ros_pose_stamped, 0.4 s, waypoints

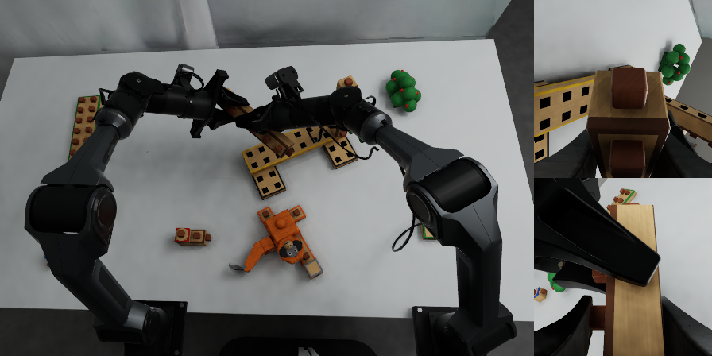R 413 102 170, 16 90 -40, 65 -40 -65, 43. L 436 124 173, 26 -75 -61, 39 -50 78, 34. Camera -2 -2 869, 37 8 -93, 2 -100 -8
right_pose: {position: {x: 0.4133, y: 0.1016, z: 0.1699}, orientation: {x: -0.797, y: -0.251, z: -0.256, w: 0.485}}
right_gripper: {position: 0.0432}
left_pose: {position: {x: 0.4357, y: 0.1244, z: 0.1729}, orientation: {x: 0.864, y: 0.240, z: 0.029, w: 0.442}}
left_gripper: {position: 0.0338}

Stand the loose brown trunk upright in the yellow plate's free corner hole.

right_pose: {position: {x: 0.4132, y: 0.1015, z: 0.1693}, orientation: {x: -0.800, y: -0.246, z: -0.251, w: 0.487}}
right_gripper: {position: 0.0000}
left_pose: {position: {x: 0.4364, y: 0.1233, z: 0.1754}, orientation: {x: 0.861, y: 0.242, z: 0.029, w: 0.446}}
left_gripper: {position: 0.0520}
